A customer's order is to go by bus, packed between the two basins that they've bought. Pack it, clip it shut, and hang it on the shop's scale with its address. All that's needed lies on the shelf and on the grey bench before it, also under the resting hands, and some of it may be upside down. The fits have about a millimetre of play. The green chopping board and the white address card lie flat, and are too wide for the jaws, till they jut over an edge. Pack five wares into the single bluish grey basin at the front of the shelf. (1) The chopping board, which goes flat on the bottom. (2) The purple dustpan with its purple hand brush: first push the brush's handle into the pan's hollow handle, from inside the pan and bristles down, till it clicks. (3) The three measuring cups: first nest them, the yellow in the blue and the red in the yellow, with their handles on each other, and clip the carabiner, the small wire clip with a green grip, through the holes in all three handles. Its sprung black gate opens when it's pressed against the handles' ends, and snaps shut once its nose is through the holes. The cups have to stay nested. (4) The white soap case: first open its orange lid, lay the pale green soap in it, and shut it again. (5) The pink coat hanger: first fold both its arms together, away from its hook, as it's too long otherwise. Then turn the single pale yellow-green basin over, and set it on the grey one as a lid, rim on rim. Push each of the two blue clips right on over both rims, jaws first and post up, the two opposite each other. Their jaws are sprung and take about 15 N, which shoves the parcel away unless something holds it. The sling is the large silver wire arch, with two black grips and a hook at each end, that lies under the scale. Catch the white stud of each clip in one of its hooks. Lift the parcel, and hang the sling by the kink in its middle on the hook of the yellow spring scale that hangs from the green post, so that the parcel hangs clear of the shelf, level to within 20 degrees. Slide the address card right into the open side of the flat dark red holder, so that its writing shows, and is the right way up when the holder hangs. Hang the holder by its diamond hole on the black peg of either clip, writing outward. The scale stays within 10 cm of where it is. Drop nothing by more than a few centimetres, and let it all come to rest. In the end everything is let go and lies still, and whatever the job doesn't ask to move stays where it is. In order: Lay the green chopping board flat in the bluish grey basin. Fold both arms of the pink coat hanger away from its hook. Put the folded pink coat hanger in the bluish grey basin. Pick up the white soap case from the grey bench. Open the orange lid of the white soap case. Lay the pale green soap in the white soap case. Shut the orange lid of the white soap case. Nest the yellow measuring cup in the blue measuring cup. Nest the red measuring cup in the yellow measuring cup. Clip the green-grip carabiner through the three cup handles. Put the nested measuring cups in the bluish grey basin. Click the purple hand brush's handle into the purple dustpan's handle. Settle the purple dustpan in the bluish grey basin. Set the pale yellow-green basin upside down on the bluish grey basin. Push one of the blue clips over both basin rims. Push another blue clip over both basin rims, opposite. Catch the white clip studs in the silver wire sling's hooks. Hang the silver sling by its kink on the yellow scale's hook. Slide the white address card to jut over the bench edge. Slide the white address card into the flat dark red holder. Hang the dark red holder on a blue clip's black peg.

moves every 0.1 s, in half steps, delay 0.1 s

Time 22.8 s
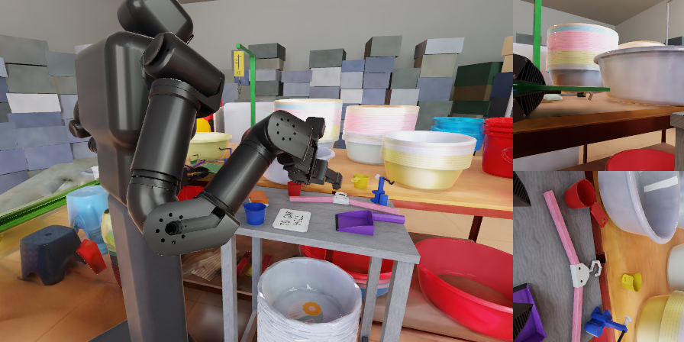C516 R549564434538557572588500453094e464553347 L448579528580500560501600498005e337531505

L642314574468478449495e568570495
L659232575461482430495e600582501
L592312540479494454495e568550504
L566308518481502454495e569538506
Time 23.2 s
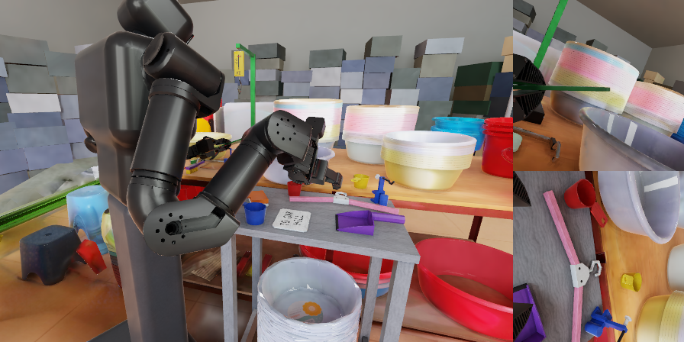C516 R549564434538557572588500453094e464553347 L473540541571488570537590478005e350543504

L565298502471512452495e589542506
L541296496486510452495e575528509
L509414500495504481495e533510506
L503480499
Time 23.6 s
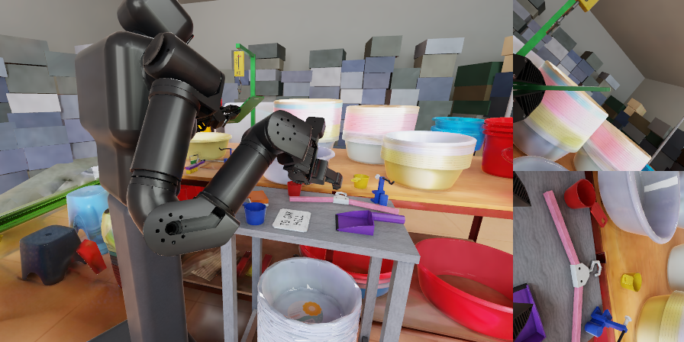C516 R549564434538557572588500453094e464553347 L482511540571481568555575464005e361548505

hold
hold
hold
L512504499499502502495e505500502
L539524495497508507495e520500509
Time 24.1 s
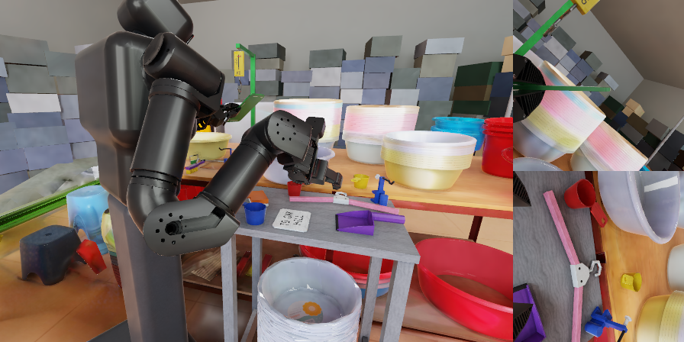C516 R549564434538557572588500453094e464553347 L482511540572481567554575463005e363548506

L576550492495516517495e540500518
L609570487491524525495e560498527
L632582479491530531495e579492535
L641590473490532537495e593482541
